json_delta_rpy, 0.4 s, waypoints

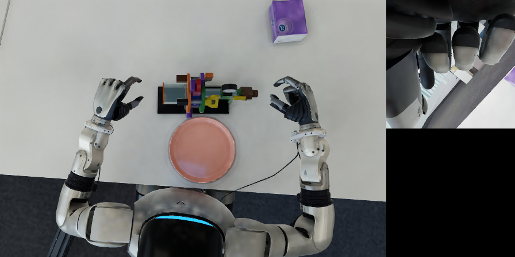R 328 -175 217, 26 87 -42, -96 19 -21, 19, tips -11 -82 123, -12 -113 123, -1 -82 78, 13 -84 74, 29 -88 66. L 298 146 175, 44 -80 -41, 79 12 61, 36, tips 19 65 135, 18 114 133, 20 80 83, 32 82 74, 44 86 63. Camera 132 -11 899, 12 2 -99, 13 -99 0

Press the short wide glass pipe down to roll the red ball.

{"right": {"position": {"x": -8.5, "y": -32.4, "z": 25.0}, "rotation": {"roll": 0.7, "pitch": -6.9, "yaw": -10.0}, "grip": 0.27, "thumb": {"thumb_x": 0.1, "thumb_y": -0.4, "thumb_z": -0.1}, "index": {"index_x": 0.1, "index_y": 0.3, "index_z": -0.1}, "ring": {"ring_x": 0.0, "ring_y": 0.0, "ring_z": -0.2}}, "left": {"position": {"x": -3.6, "y": -44.4, "z": -30.9}, "rotation": {"roll": 8.0, "pitch": 4.6, "yaw": -8.1}, "grip": 0.46, "middle": {"middle_x": 0.0, "middle_y": 0.0, "middle_z": -0.1}}}
